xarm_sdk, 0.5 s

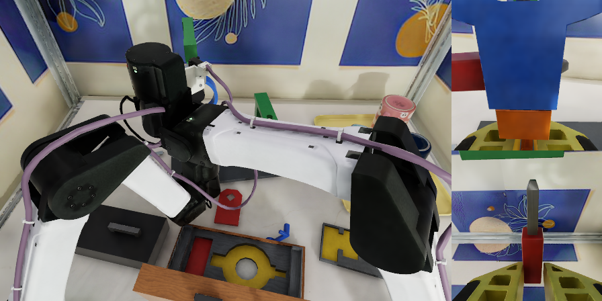R 411 169 343, 94 35 1, 0 1 -100, 13. L 455 88 125, 98 18 -3, 18 -98 1, 8. Camera -81 -9 606, 70 4 -71, 5 -100 -1
right.set_servo_cartesian([410.5, 169.2, 342.7, -89.7, 0.3, -69.4])
right.set_gripper_position(115)
left.set_servo_cartesian([454.6, 87.9, 125.0, 168.4, -88.4, 22.0])
left.set_gripper_position(71)

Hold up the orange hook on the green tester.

right.set_gripper_position(1)
left.set_servo_cartesian([445.8, 87.0, 117.8, 182.1, -88.6, -2.7])
left.set_gripper_position(0)
